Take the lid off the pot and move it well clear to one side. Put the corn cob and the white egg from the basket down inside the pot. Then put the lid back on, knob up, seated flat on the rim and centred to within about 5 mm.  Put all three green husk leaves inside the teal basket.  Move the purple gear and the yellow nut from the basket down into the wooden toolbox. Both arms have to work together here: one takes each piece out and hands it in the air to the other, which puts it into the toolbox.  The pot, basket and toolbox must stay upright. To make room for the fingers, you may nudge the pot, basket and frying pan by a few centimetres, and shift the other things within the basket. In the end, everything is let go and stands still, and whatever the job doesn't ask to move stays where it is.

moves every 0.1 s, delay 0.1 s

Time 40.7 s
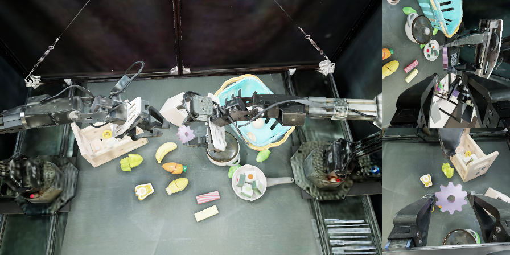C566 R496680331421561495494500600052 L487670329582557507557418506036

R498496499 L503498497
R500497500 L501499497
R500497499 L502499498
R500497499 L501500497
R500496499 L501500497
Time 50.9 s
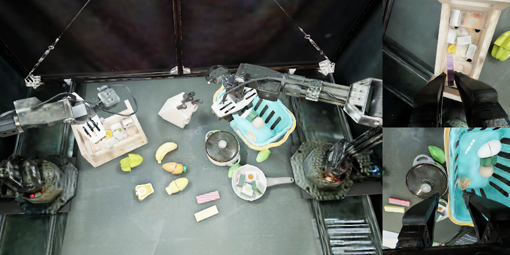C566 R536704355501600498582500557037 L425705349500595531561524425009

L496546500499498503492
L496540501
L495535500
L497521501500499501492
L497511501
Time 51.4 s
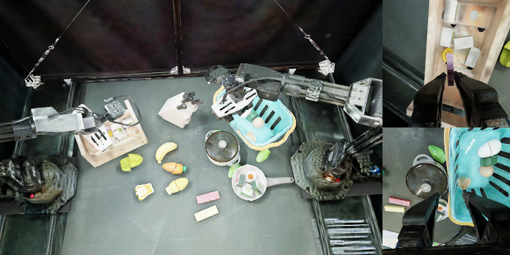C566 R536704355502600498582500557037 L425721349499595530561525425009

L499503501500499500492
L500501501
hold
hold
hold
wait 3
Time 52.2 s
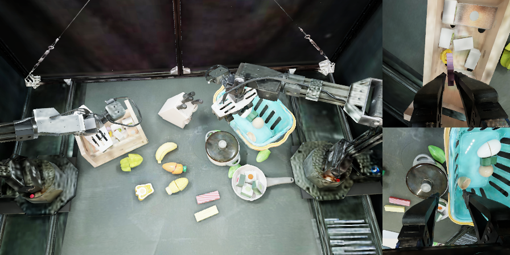C566 R536704355502600498582500557037 L425722349499595530561525425009

hold
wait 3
L499502500
L498505500
L497508500
L495510500499500502492
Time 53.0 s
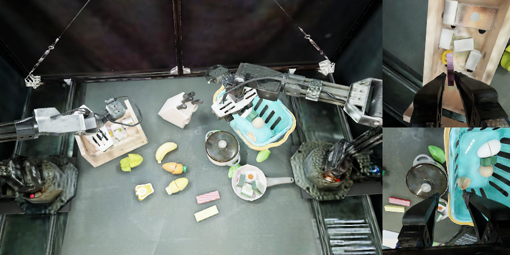C566 R536703355502600498582500557037 L426722349499595531562524426009

L493510498
L493511498
L493512498
L494511498
L495511498
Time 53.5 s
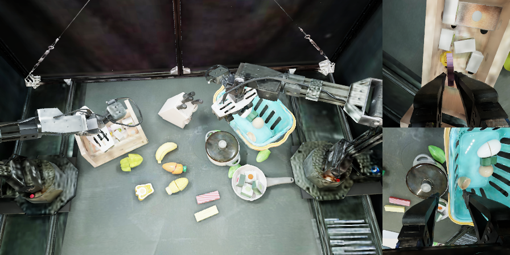C566 R536703355502600498582500557037 L425725350499595530562524426009

L495512498
L494511498
L494511498
L494512498
L494511498
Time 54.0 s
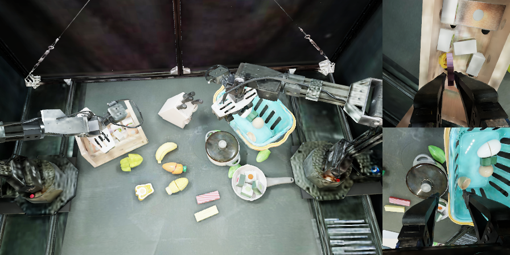C566 R536703355502600498582500557037 L425728350499595530562524426009

L494511497
L494512497
L495511497
L494511497
L494512497
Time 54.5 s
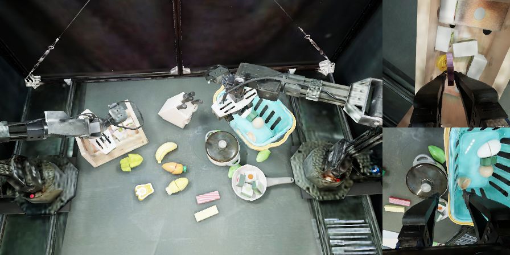C566 R536703355502600498582500557037 L425731350499595530562524426009

L494511497
L500500500500500500492
L500500500
hold
hold
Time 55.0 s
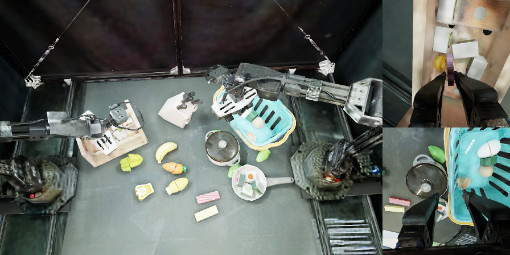C566 R536703355502600498582500557037 L426732350499595530562524426009

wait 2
R502511500500500499500
R505523499499501498500
R507530499499502497500
R507533499499502497500
R506531499499502497500
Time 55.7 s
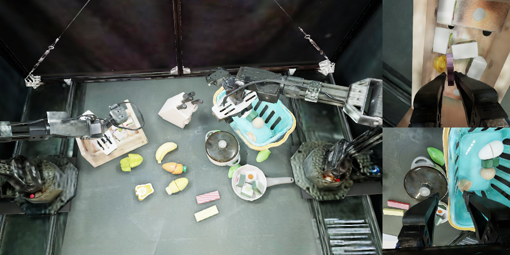C566 R536708355501600499583500556037 L426732350499595530563524426009

R506529499499502497500
R505520499499501497500
R503511500
R504509499499501498493 L499500500500500500514
R503508498499500498493 L499500500500500500508
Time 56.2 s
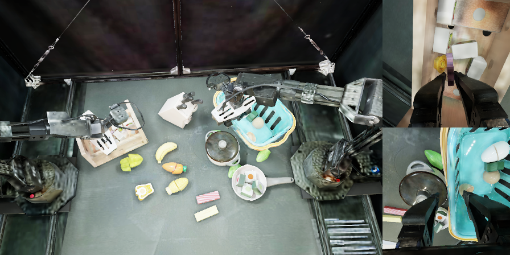C566 R537714356501600499583500555036 L426732350499595530563524426010

R503508498498500498486
R504508497498500497486
R505508498499501497486
R505508498499500497488
R504507498499500498490
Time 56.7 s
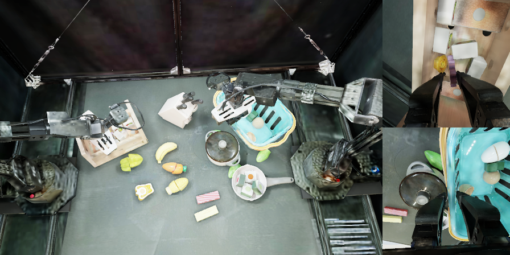C566 R537714356500600499584500555014 L426732350499595530563524426017

R504508497499500498492
R504507497499500498495
R504507497499500498495
R508506502 L503488501
R512503506499499499490 L506475502501500498500
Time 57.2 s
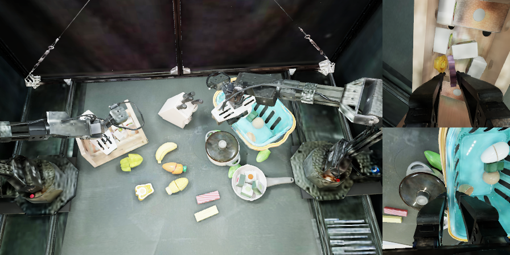C566 R537714356500600499584500555013 L426732350499595530563524426017

R515504510 L507466502
R517504512 L506463501
R517504511 L505462500
R515503510 L505462500
R511503505 L505460501499502499500
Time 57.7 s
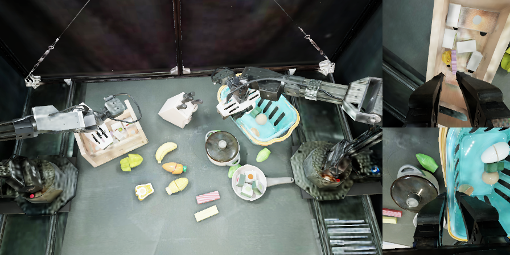C566 R541714361500600499584501555013 L426719350500595531564524427017

R507503501 L504459501499503498500
R504503499500499499524 L504457501498503498500
R504503498500499498524 L505455501498504497500
R504503497499499499518 L516459496497506497500
R503504496 L526464492497507497500
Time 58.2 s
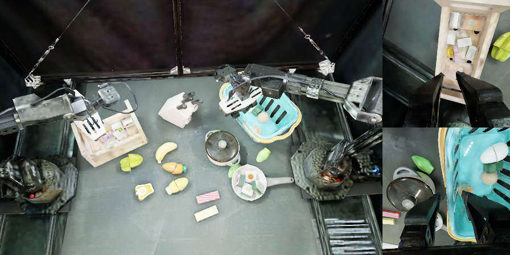C566 R542714363500600499584500555034 L426702350502596528560521423017

R504504496 L541476486497507497500
R503504497 L553484482497508497500
R500489499500499499500 L559490479497508496500
R497474501500499500500 L560492480497508496500
R498457496501486501500 L561494480497508495500
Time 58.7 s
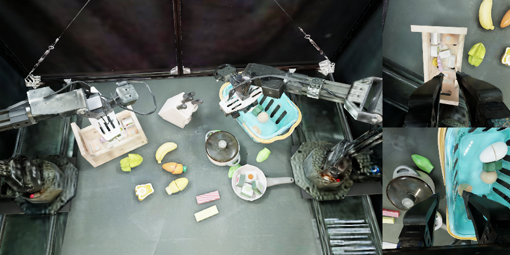C566 R542712362501600499584500555036 L444694344508597523553515416017

R503449489501473501500 L561495481497508495500
R525469463499462498500 L561496483498508495500
R542492438498456496500 L562496485498508495500
R550506425498453496500 L563498489498508495506
R550509424499452497500 L563499490498509495506
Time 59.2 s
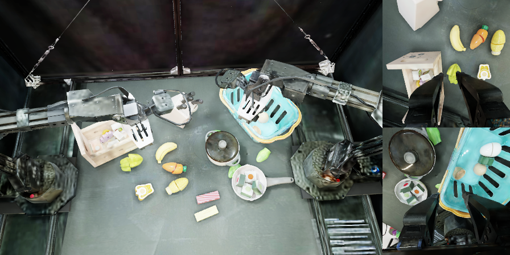C566 R551697350501600499549500587036 L469695338514597518544510411018

R547518427499458497500 L562501494498509494509
R543527429499463497500 L561501495498509494506
R534541439500477497500 L561502498498508494509
R525551448500489497500 L560502498498508494507
R517554467500496496509 L560502500498507494510
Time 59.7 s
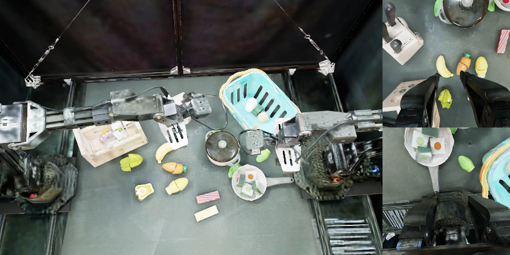C566 R568705320500600500499500600036 L494699338520597512534505406031

R512553480500497495509 L560501500498507494507
R509546492501499495505 L559501501498507494514
R508539496501500495500 L559500500499507493511
R507525498501499496500 L553507501499507493506
R505514498500499497500 L547512501499507494500
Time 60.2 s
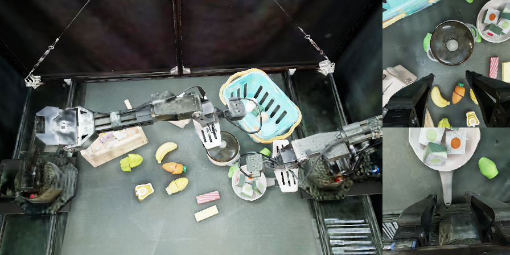C566 R570722313501600500497500600044 L519705340526596507524501403049

R503507498 L528519499499504496500
R503504497500499497500 L512525499499502499500
R504505498 L506510499
R504505498 L504500499
R503505498 L504488499501501496500
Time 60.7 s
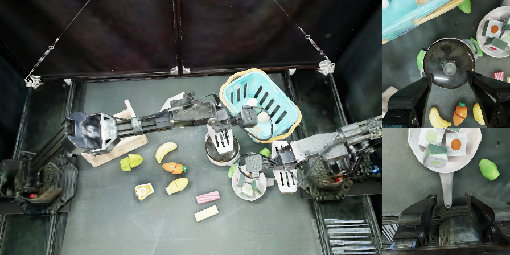C566 R569723313500600500497500600044 L527717340526596505520499402049

R504505498 L505481499501501495500
R504505498 L504481499501501496500
R504505498 L504481498500501496500
R504505498 L504481498500501496500
R504505498 L505480499501501495500
